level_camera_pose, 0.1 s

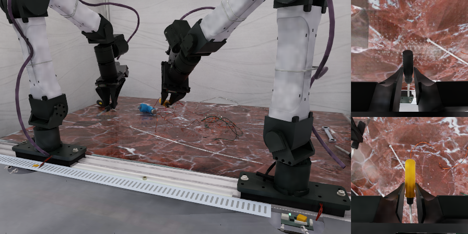R -29 187 820, -35 62 70, 94 22 27, 20. L -225 221 907, 10 98 20, 98 -6 -19, 19. Camera 311, 0 28 96, 100 1 0
R493547455465562570594522527020 L444555477510598520598494481019

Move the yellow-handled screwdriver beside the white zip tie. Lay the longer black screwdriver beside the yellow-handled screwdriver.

R484550454464558573593524527006 L442554470505598520600495501006
